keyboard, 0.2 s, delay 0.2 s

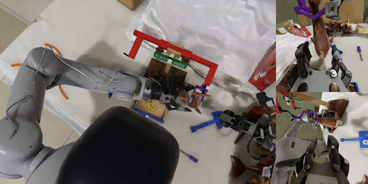R 280 1051 165, -85 27 46, 35 93 10, 33. L 193 1127 237, 98 4 -20, -20 6 -98, 70. Camera 1221, 0 97 23, 100 0 0

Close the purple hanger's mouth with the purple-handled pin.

R> a11 f22 s28 i3 q10 l14 L> a1
